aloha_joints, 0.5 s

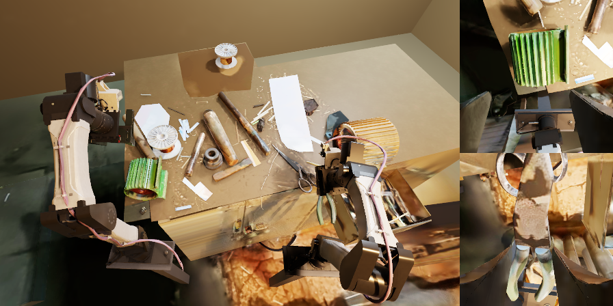R joints -11 65 51 -55 -8 -18, 214 -338 268, 38 7 -92, 15 -99 -2, 44. L joints 12 86 111 -88 6 10, 275 358 455, 45 0 -89, 1 -100 1, 87. Camera -149 -11 1064, 54 2 -84, 4 -100 0
[0.208, 1.504, 1.929, -1.534, 0.097, 0.175, 1.00, -0.192, 1.130, 0.884, -0.958, -0.142, -0.310, 0.51]

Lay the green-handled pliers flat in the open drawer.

[0.208, 1.504, 1.929, -1.534, 0.097, 0.175, 1.00, -0.427, 1.261, 0.938, -0.948, -0.121, -0.283, 0.00]
